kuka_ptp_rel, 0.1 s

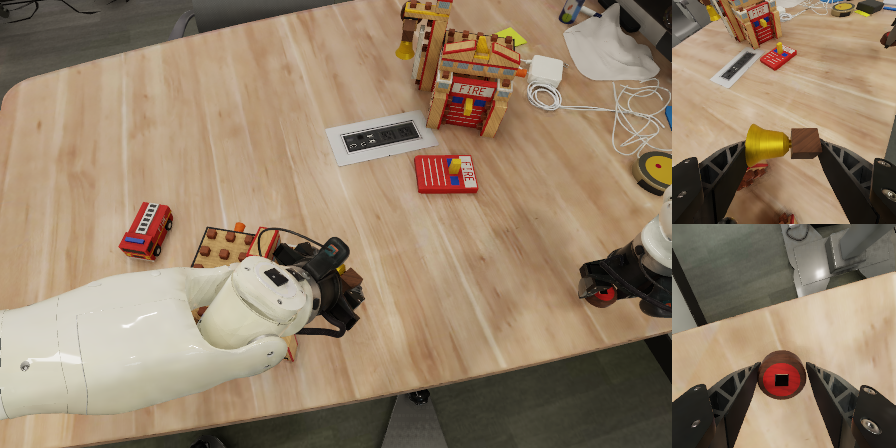R joints 38 -35 -101 -73 -50 -41 -15, 326 -560 60, -1 0 -100, 29 96 0, 51. L joints -5 -69 25 -104 -104 25 28, 428 -113 145, 41 -49 -77, -85 -51 -12, 69. Camera 171 -46 744, 50 -12 -86, -24 -97 0

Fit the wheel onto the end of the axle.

R: GRIP(10.1)
L: PTP_REL {A1 5.68, A2 -1.61, A3 -0.93, A4 2.37, A5 1.72, A6 -3.67, A7 1.70}
L: GRIP(28.1)
